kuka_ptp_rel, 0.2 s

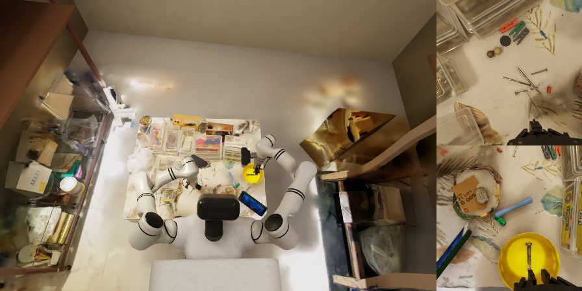R joints 61 76 -133 -69 -97 -84 128, 378 -230 102, 0 0 -100, 100 0 0, 17. L joints -52 -102 124 90 125 97 -215, 286 112 47, 0 -1 -100, -51 -86 1, 2. Camera -122 6 1365, 46 -2 -89, 0 -100 2

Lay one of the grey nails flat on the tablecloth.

R: GRIP(17.8)
L: PTP_REL {A1 3.43, A2 0.99, A3 -1.14, A4 3.05, A5 1.09, A6 1.67, A7 -7.06}
L: GRIP(0.0)
